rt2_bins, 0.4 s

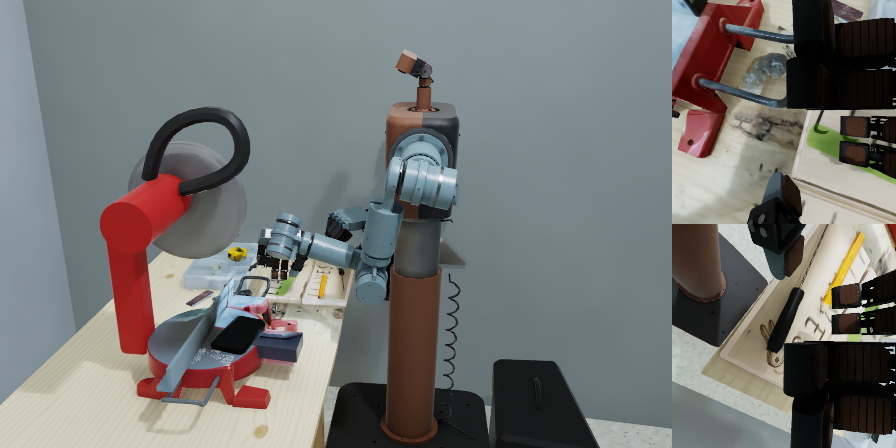R 224 -45 86, 0 7 -100, -98 -17 -1, 47, tips -74 -71 110, -82 -128 117, -59 -139 115, -14 -81 62, 6 -92 53. L 375 141 84, -10 49 -87, 65 -63 -43, 58, tips -75 73 109, -83 140 115, -59 152 113, -12 83 62, 8 92 53. Camera -7 1768 850, 13 -93 -34, -99 -14 0

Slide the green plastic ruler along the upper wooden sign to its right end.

0 126 130 127 127 129 132 173 128 128 128 128 128 128 128 128 128 128 128 128 128 128 128 128 126 127 129 128 127 156 128 128 128 128 128 128 128 128 128 128 128 128 128 128 128
